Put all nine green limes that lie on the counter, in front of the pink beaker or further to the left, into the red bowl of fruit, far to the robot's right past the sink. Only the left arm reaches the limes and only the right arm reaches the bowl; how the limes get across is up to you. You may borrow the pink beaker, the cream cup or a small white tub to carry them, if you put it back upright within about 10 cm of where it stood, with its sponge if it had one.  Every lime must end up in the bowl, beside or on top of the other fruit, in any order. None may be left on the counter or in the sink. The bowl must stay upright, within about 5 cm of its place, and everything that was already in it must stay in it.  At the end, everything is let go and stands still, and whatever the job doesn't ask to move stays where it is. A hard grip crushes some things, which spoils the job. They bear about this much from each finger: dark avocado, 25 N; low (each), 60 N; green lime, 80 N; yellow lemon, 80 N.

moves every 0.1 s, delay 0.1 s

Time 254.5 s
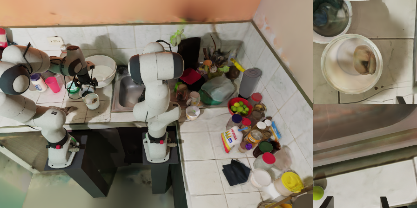C551 R485774471497599483599500484054e494624397 L375752484500600499600500505088e346625385

R470517490
R475516490
R478515491501502498500
R479514491501503498500
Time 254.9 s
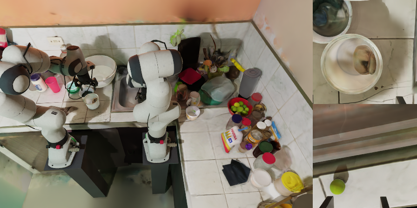C551 R476777468497598483599501486054e493624400 L375752483500600499600500504088e346625385

R481513491502503499500
R486510493502503499500
R489509494502503499500
R491509494502503498500
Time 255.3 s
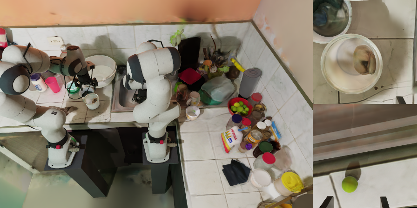C551 R471779467496598483599501486054e492624402 L375752483500600499600500504088e346625385

R491509494502503498500
R491509493502503498500
R490509493502502499500
R491509493502502499500
